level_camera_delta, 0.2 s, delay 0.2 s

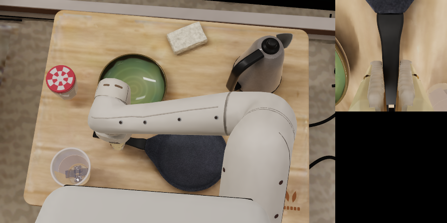R -138 1285 308, 0 100 0, -20 0 -98, 26. Camera 1333, 0 96 29, 100 0 0

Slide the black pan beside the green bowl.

R504499499500490500474
